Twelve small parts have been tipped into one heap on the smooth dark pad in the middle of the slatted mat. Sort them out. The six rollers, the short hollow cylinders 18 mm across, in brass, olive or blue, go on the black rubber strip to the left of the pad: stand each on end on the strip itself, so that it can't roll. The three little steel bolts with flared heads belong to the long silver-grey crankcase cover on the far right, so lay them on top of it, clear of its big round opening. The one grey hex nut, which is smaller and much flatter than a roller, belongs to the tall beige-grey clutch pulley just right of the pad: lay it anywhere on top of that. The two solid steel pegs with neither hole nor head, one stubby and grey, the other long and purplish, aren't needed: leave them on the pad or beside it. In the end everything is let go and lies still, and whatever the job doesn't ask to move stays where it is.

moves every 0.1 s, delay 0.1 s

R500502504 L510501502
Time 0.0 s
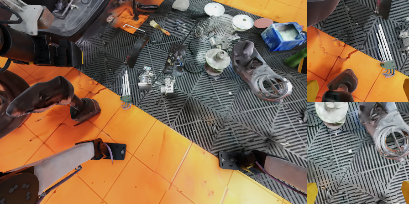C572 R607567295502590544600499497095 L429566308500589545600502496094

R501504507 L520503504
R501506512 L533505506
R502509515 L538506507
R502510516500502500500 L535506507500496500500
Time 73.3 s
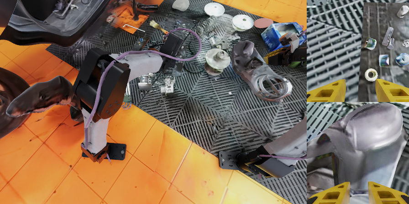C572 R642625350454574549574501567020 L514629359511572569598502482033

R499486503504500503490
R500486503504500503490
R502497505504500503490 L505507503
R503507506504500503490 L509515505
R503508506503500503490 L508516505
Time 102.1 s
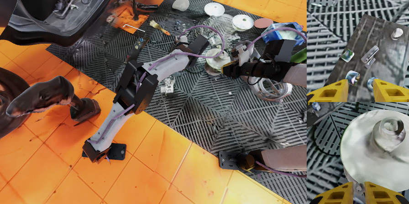C572 R584625337456569558582505557012 L527630363485566573598503518027

R506480509507501499490 L499493499
R506480509507501499490 L497495500
R506480509507501499490 L497495500
R506480509507501499490 L497496500
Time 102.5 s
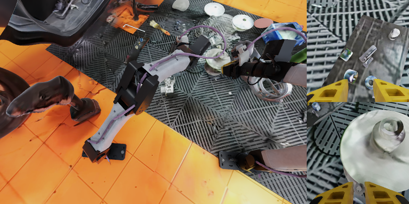C572 R584625337456568558582504557012 L528629363485566574598503518027

R505482507506501499490 L498496500
R503486505505500499490 L498496500
R501489502503500499490 L498496500
R501491502 L498495500
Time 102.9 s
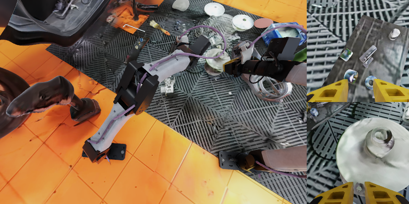C572 R586622339457567561582502557012 L528629363485566574598503518027

R501491502 L498496500
R503498507 L501503502
R504505510 L504508503
R504510513 L506513504
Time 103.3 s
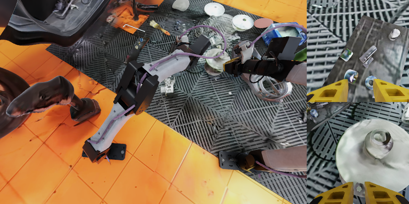C572 R586622340457566561582501557012 L528629363485565574598502518027

R504512509 L504515502
R503514506 L504516500
R503511505 L505513500
R504510506 L506510501
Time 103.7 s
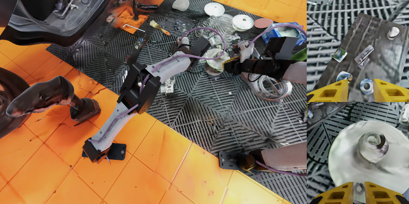C572 R586624342457565562582501557012 L530633364485565574598502518027

R503510506 L504511501
R503510505 L501513500
R502509504 L500512499
R501508503 L500511499
